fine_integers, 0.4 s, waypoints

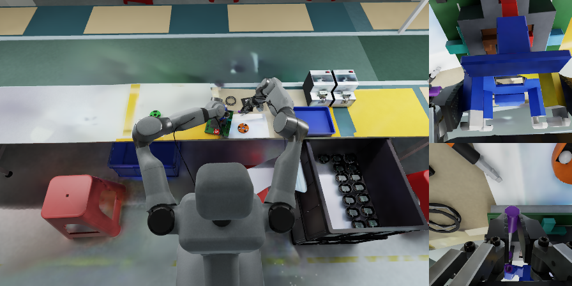R 698 -156 65, 11 49 -87, -97 23 0, 13. L 669 -24 91, 55 -13 -83, 24 97 1, 76. Camera -160 26 1257, 47 -1 -88, -2 -100 0
69794,-15573,6508,-16743,21127,4506,1322,66882,-2379,9085,3068,25309,-844,7572

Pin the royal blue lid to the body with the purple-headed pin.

69960,-15560,6729,-16777,21057,4469,0,66923,-2359,8713,3004,25372,-858,6002
